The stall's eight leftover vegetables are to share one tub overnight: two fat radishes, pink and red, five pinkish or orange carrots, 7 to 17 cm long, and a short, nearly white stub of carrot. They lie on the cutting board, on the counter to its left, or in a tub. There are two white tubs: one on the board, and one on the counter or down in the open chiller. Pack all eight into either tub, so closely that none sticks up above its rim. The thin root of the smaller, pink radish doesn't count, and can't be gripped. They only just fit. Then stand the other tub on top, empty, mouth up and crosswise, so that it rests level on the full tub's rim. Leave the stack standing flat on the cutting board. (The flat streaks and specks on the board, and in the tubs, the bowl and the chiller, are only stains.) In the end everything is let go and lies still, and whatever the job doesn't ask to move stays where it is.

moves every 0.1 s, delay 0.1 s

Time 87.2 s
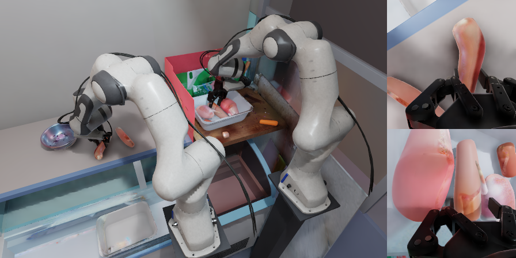C544 R532726526479596482426472439067e588592453 L381743463501600500400501510040e453602408

L501499499
L502499499
L502499499
L502499499
L502499499
L502499499
L502499499
L502499499
L502499499
L502499499
L502499499
hold
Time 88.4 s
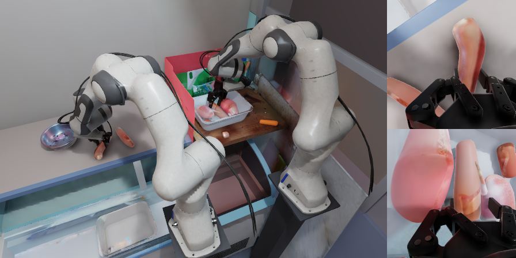C544 R532727526479596482426472439067e588592453 L381743463501600500401501511040e453602408

hold
hold
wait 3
R503488502 L499487501
R506476505 L499475501
R507456505 L499456501
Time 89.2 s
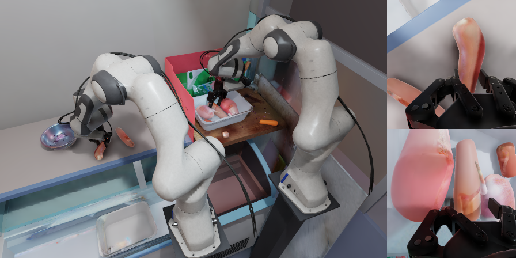C544 R532726527479596483426473439067e588591452 L382742463500600500401500511040e453601407

R508441503 L501440499
R524437494500495497487 L502425497
R539439485501490495487 L502415494
R561461474503485493491 L510412494497497500490
R576482465504480493500 L517412494497494501490
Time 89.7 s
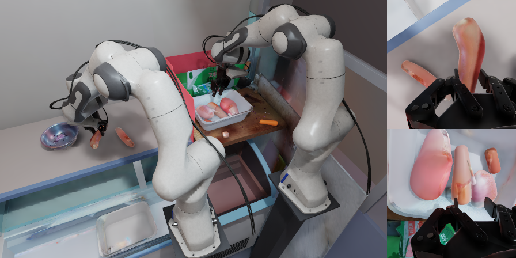C544 R536706529480597484429475435053e594584445 L381720466501600503401501511040e460591401

R587500459505477493500 L536423498496487501490
R590509458505475493500 L551433501496481501490
R589511459507474494500 L565446504496476500490
R587509460509474494500 L571455505496473500490
R584507461510474495500 L573459505496471501490
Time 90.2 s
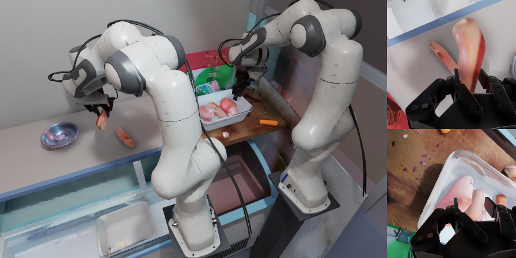C544 R562706520491599486444483419054e603576435 L394695469501600503400501495040e472579392

R582505461510474496500 L572460504496470501490
R574503464509476497500 L571459505496469502490
R567502467508478498500 L570458506497469502490
R553501473507481499500 L569457507497469502490
R543500478506484499500 L569457507497469502490
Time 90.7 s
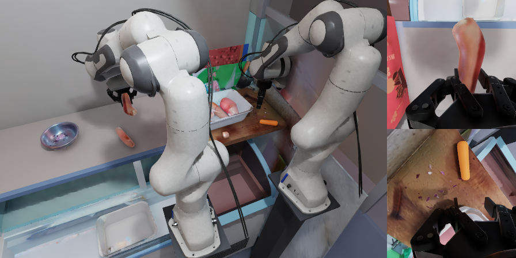C544 R593710508499600495470495405054e613570423 L426680476502600502410503457040e487571381

R527498486505489499500 L568457508497469502490
R515496492504492499500 L567458509497469503490
R507495496503494500500 L567461510497469503490
R505496499502495500500 L567465512497468503490
R505496500502496500500 L569472513498467503490
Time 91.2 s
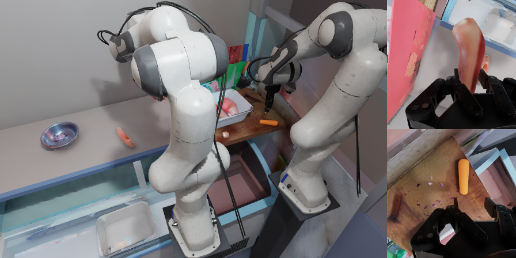C544 R600710503500600498478498402054e617569417 L456666481503600502432503427040e496569372

R505497500501497499500 L570477515498467503490
R505497500 L572484517498466503490
R504498499 L573489519498466502490
R502498499 L573491521498465502490
L573492523498465502490
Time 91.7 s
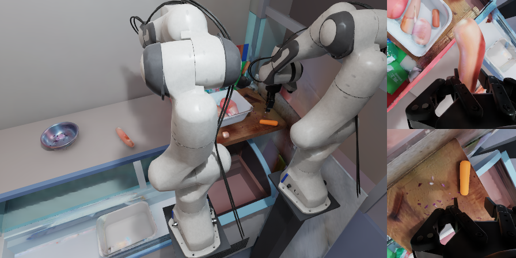C544 R601710503500600500481500402054e618569416 L486661486501600501466502406040e502568369

L574492526499465501490
L574494529499465501490
L573504531499466501490
L571513532498467501490
L555536531498473501490
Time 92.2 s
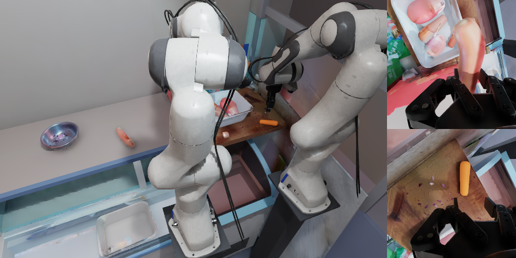C544 R602709503500600500481500402054e618569415 L517660490501600501508501400040e504569373

L541555530499479502490
L524571529500485501490
L515580526501489501490
L509577522501492501490
L508570520502493502490
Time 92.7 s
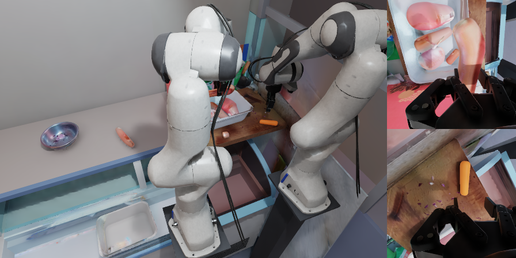C544 R602709503500600500481500402054e618569415 L531682494501600498529498404040e504572387

L507554518502495502490
L506542518503496502490
L503524517503497502490
L500511517503498502490
L498502516503498502490
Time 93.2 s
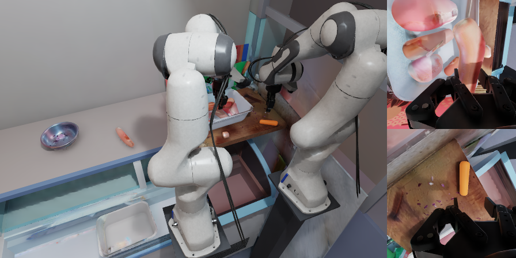C544 R602709503500600499481500402054e618569415 L534701495501600497533497406040e503576398

L498498516503498502490
L498498516503499502490
L498498516503499502490
L499498514503499501490
L500500510
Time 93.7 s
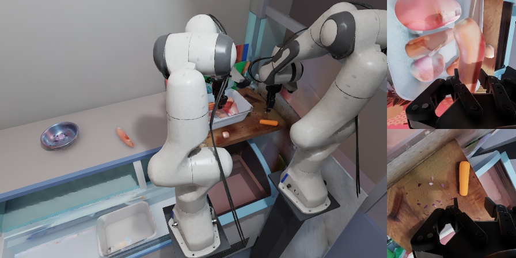C544 R602709503500600499481500402054e618569415 L534701497500600499534499406040e503577399

L501502506
L501503503
L501502501
hold
hold
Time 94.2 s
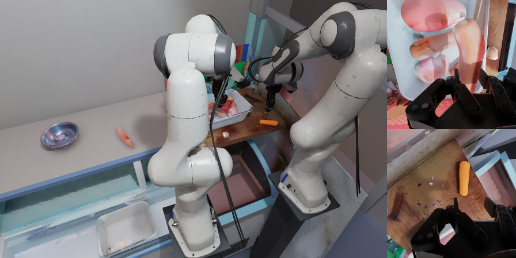C544 R602709503500600499481500402054e618569416 L534701499500600500534500406040e503578400

hold
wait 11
R500514503 L500508502497500499490
R499528506 L501517504494500498490
R499544507 L500530504490500497490
R498555507 L500541504486499496490
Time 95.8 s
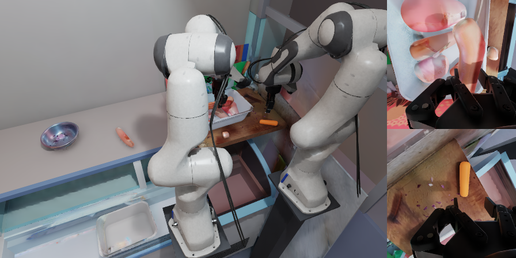C544 R602712503501600499480499402054e617569419 L534702500500600499535499406040e502578402

R498556505 L501546504487500495490
R499552505 L503547504490500495490
R500542506 L504541503492501496490
R500533506 L505534502495501497490
R502523504502498501500 L504525501497501497490
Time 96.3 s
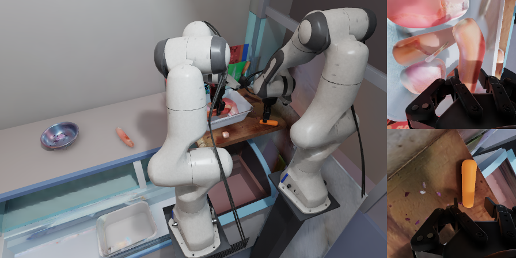C544 R601730503501600498479498402054e610574435 L533716499503599489536489407040e501585412

R503516500502498501500 L503519498
R504511500503498501500 L502513499
R504508501503498501500 L502510500
R503503501502498501460 L502508500499501499514
R503499500502498501460 L502507500499501499511
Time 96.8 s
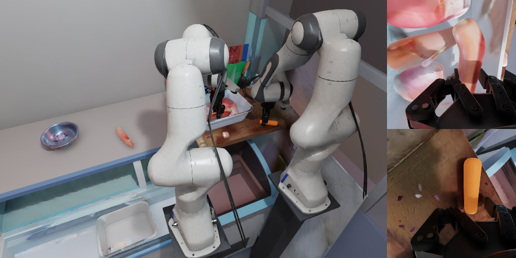C544 R601736503501600498479498402052e607577441 L533721499504599488536487408040e500587414

R503497501502498501460 L502506500499501499511
R503497501502498501460 L502506500499501499505
R503497501502498501471 L501506500
R503497501502498501475 L501506500
R503497501502498501475 L502505500
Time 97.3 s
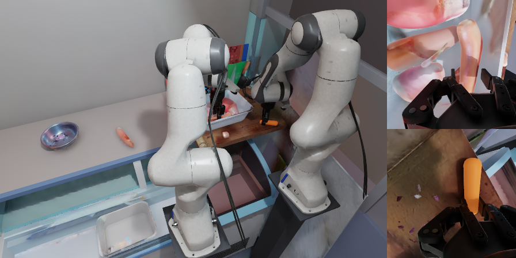C544 R601736503501600498479498402025e607578441 L533721499503599487535487407051e501587415

R503497501502499501475 L502503501
R503498500 L502501501
R502498498 L501499501
R501498497
R500498497
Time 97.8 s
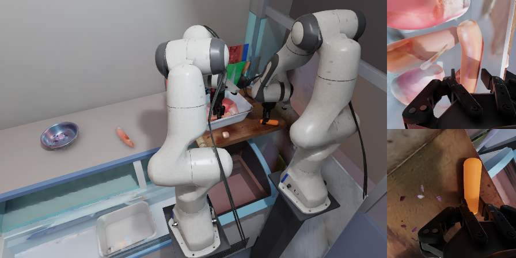C544 R602736504500600499480500402025e608577441 L534723499505599487535486407051e501588416

R499498498
R499498499
R499498499
hold
hold
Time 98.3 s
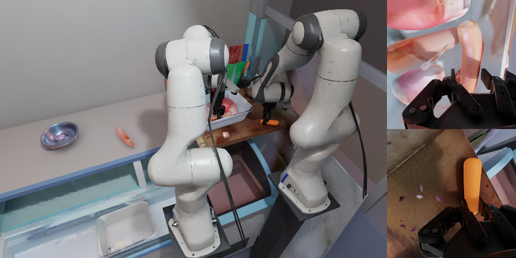C544 R602736503500600500480500402025e608577440 L534723499505599487535486407051e501588415

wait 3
L499486501
L499473502
R500489500 L498451502
R500478500 L497433499
R500460500 L493417496500502501514
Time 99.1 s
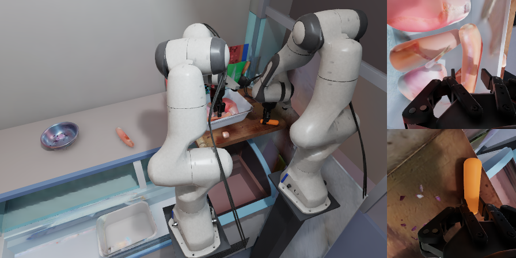C544 R601735503500600500480500402025e609576438 L534717501505599487535486407051e501586413

R501445498 L489408492500503501514
R501429498 L484405489500504501511
R501418497 L480406488499505501500
R484424505499510500490 L470411487499507501500
R468434514499517500490 L463417486499509501500
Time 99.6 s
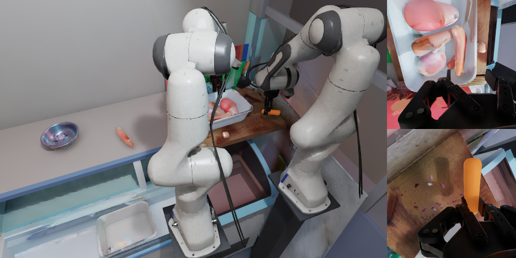C544 R600715505499600500481499402025e614570424 L531684501505599488531488406065e502577399

R450457527498524499490 L445434484500513501500
R439479536497528498490 L431450482501517501500
R432496542496530498490 L418472479501521501500
R429507546495532498490 L412488476501523501500
R428513549494533499490 L411499472501524501500
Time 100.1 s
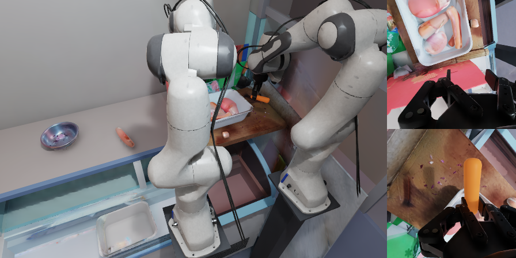C544 R581698512496600501454499411025e614569417 L509661497502600491511491401065e501572386

R428515552494533499490 L411503471501524501500
R429515552494533499490 L412506473502524501500
R430514552494533499490 L413508476503525501500
R436514548495530499490 L415519477504524502500
R442514544495527499490 L417529478504524502500
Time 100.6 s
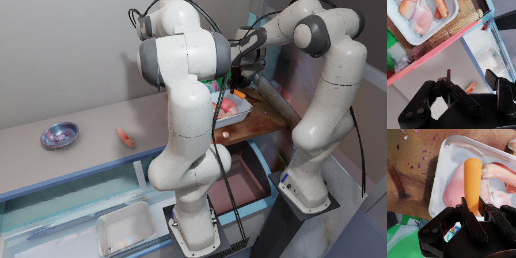C544 R554699526493600499424494435025e602575433 L476662489501600492480492402065e497570380

R454514537496522498490 L423543479503522502500
R463513532496519498490 L428553480503521502500
R477513523497513498490 L433561482502520503500
R488512516497509498490 L435567485501519502500
R496512510497506497490 L436569486501519502500
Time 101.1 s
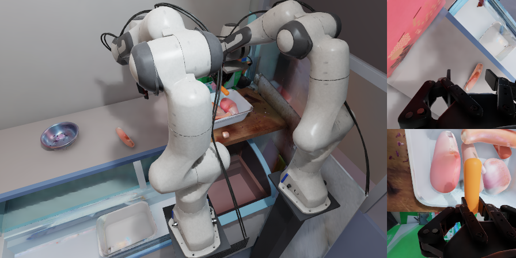C544 R539700536492600498413492452025e594581442 L451674483501600497457498410065e493570379

R500511507498505497490 L435569487501519502500
R501510506498504497490 L435568488501519501500
R501510505498503497490 L437568488501518500500
R501510505498502497490 L443562490501517500500
R502508505 L448557493501515499500
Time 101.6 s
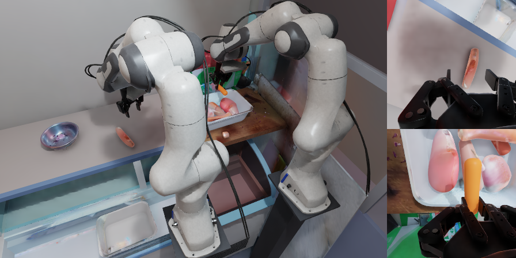C544 R537701537492600497411492456025e593583444 L425700476499600499435499424065e482575390

R502505504 L458546497501512499500
R503501503 L465538500501510499500
R503498501 L478524503501506499500
R502497499 L488514505501503499500
R501497498 L494507505
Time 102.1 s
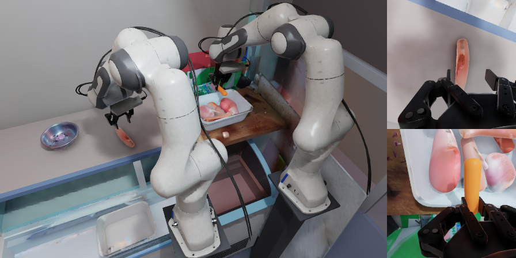C544 R537703539494600496410493457025e592585446 L412715473500600499426500433065e473581398

R501498498 L497503504
R501498497 L498503503
R501498498 L499504502
R502498498 L499504501
R502498498 L499504501
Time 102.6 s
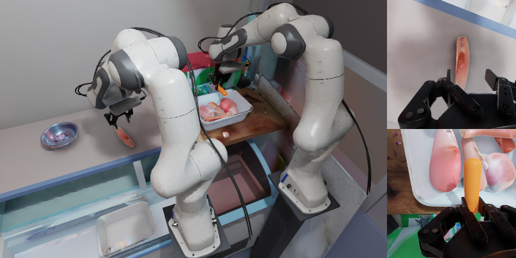C544 R537703539494600496410493457025e591585446 L411715474500600500425500434065e472582399

R501498498 L499503501
R501499498
R501499497
R501500497
R501501498
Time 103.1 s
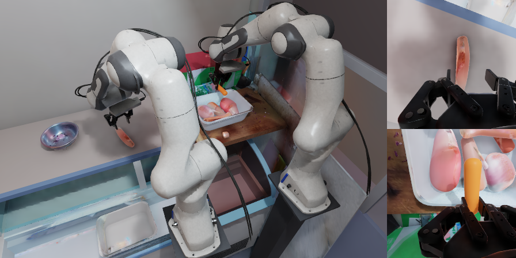C544 R537702539494600496410493457025e592585446 L411716474501600500425501434065e471583399

R501501498
hold
hold
hold
hold
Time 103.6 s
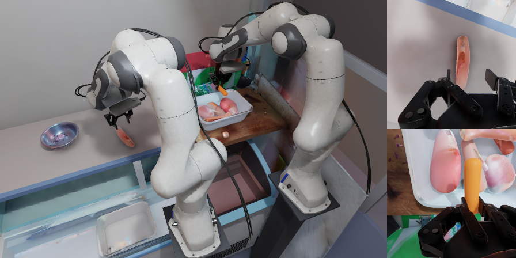C544 R538703538494600496410493457025e592585446 L411716475501600500425501434065e471583400

hold
R495509503500499502490 L498513501
R492518506499498503490 L496527503
R488530505498496505490 L496543502
R485541505498494507490 L497554502
R485547506498494507490 L497555502
R488548506498495506490 L497551502
R490542506498497505490 L497540503
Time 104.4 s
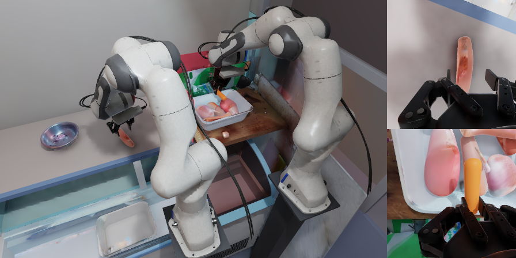C544 R536712537492600494412490454025e590587449 L411731474500600500425500433065e467589405

R491535507499498505490 L497532504
R492526505499498504490 L499522502
R494519502500498504490 L501515499
R494513503500499504490 L501510499
R494510503500499504490 L501508500
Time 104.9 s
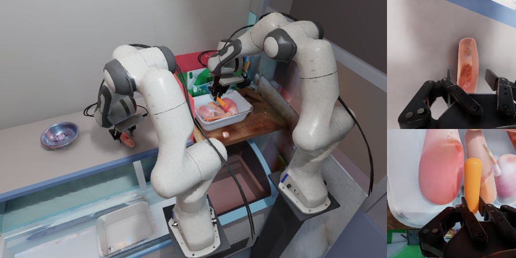C544 R536722537491599493413489453025e588592453 L410741474500600500425500433065e463595410

R494507503500499504514 L501504500500501500460
R494506504499499504511 L501500500500501500460
R494506503499499504511 L501499500500501500460
R494506503499499504500 L501499500500501500460
R496506504500499503500 L501499500500501500460
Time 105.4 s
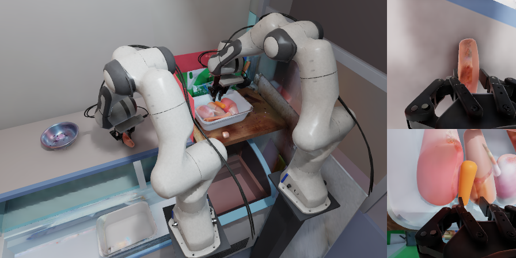C544 R535722536490599493413488453036e588592453 L411742474500600500425500434041e463595410

R497506504 L501499500500501500461
R497504503 L500499500500500500461
R497502502 L500499500500500500461
R497500502
R498500502
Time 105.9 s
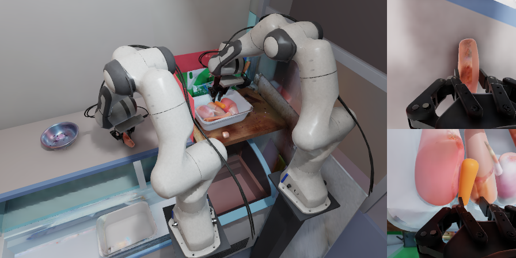C544 R535723537488599493413486452036e589592454 L411742474500600500425500434038e463595410

R498500502
hold
hold
hold
hold
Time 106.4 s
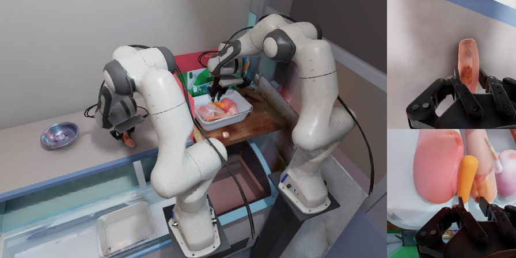C544 R534724538488599493414486452036e588593455 L411742474500600500425500434038e463595410

R501499499
R501499499
R501499499
R501499499
R501499499
R501499499
R501499499
R501500499
R501500499
R501499499
R501500499
R501500499
R501500499
R501500499
R503487499 L501488499
R504474500 L501476499
R505454500 L501457499
R505437501 L503442496
R518434485501501499531 L504427494
R532437469502502497531 L505417491
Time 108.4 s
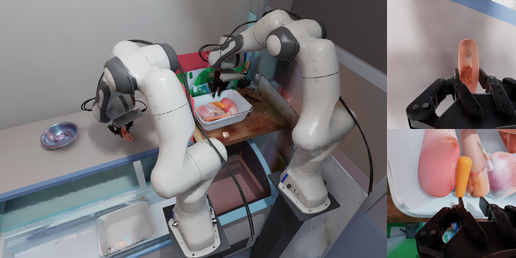C544 R535713538487599492414485452038e591589451 L409731476500600502425501434038e466590406

R548455451502503495528 L511413491498498500490
R559470436502504494518 L517413491497497500490
R565481428503504494508 L532420495497493501490
R566486425504505495500 L545428500496489501490
R565486426505505496500 L559438506496485502490
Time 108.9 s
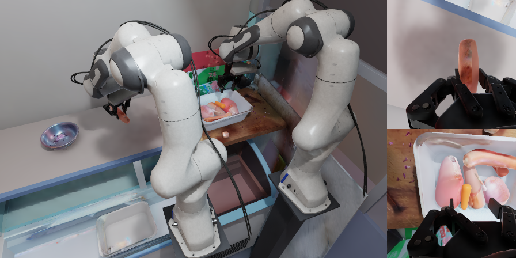C544 R550699523492599492411489456068e601576434 L413699478500600502427502432038e477578393

R564486427506504496500 L566444509496483502490
R563485429506504496500 L568448511496482502490
R562484431507504496500 L567450511496482502490
R556485438507504497500 L565450511496481502490
R551485444507503498500 L563449513496481502490
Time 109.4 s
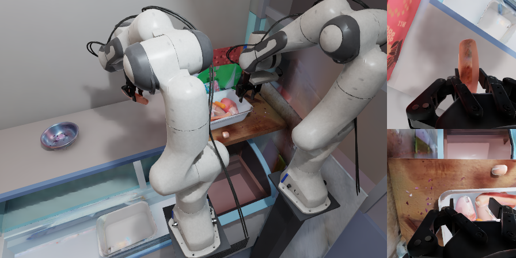C544 R570696501497600493408495460068e614568413 L435679483499600500440499420038e488572384

R542487455507503498500 L564452516496480502490
R536489463506502498500 L565456519496479502490
R524491476505501498500 L569467521496478502490
R515493487504501499500 L572476524495478502490
R509494495504500499500 L575487525495477502490
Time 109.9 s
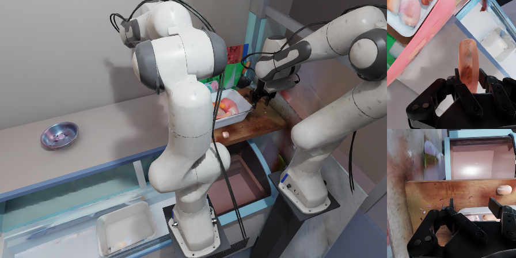C544 R585693485499600497407498464068e626569392 L464661490499600497462497407038e496570379

R507495500503500499500 L576494527495476502490
R506496501503500499500 L576500530495476502490
R506496502503500498500 L575504532495476502490
R505497501 L575506534495476501490
R503497501 L576507535494476501490
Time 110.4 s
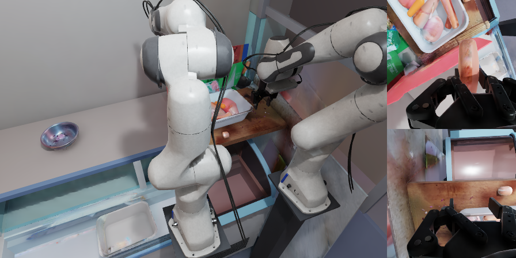C544 R586692484500600498407499464068e627570388 L495657498500600493490493401038e499571384

L574516535494477501490
L573525535495477501490
L559547532495481501490
L547564528496484501490
L534578525497488501490
